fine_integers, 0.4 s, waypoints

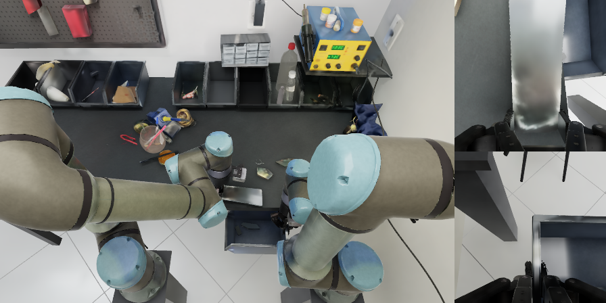R 177 -186 -62, -31 1 -95, 2 100 0, 10. L 290 64 37, 2 1 -100, -99 13 -1, 55. Camera -149 26 928, 57 1 -82, 1 -100 -1
17701,-18565,-6165,-330,-28225,-123,988,28973,6425,3745,-20528,23504,0,5457

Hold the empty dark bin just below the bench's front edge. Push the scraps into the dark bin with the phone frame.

17737,-21065,-6165,-212,-28228,-83,0,29178,6028,3745,-21469,22620,58,1515
